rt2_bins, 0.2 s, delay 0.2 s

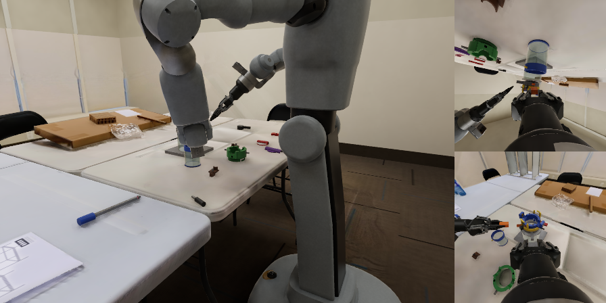R 432 -50 148, 59 38 -71, 53 -85 0, 31. L 438 106 133, 65 -74 -19, 72 68 -15, 22. Camera -246 975 371, 49 -82 -29, -86 -51 0

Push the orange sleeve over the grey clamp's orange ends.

0 128 128 128 128 128 128 176 129 127 126 127 121 124 255
